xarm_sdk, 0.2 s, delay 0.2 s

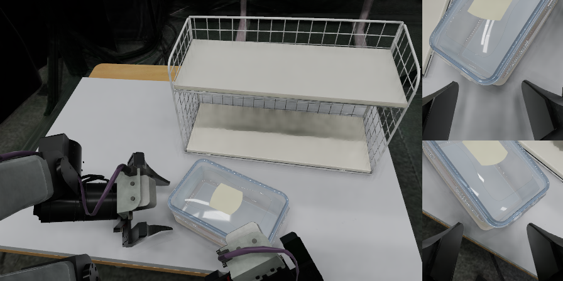R 112 -23 58, 88 33 -34, 44 -84 33, 83. L 185 149 62, 35 -84 -41, -92 -23 -31, 79. Camera -78 -2 563, 64 14 -76, 14 -99 -6
right.set_servo_cartesian([111.9, -22.6, 58.5, 136.5, -61.7, 67.5])
right.set_gripper_position(808)
left.set_servo_cartesian([185.0, 149.3, 61.5, -143.0, -58.8, -109.0])
left.set_gripper_position(772)

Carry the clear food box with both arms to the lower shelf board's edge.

right.set_servo_cartesian([127.2, -14.2, 54.2, 138.9, -63.7, 67.3])
right.set_gripper_position(798)
left.set_servo_cartesian([208.8, 144.7, 53.7, -142.4, -58.1, -107.5])
left.set_gripper_position(760)
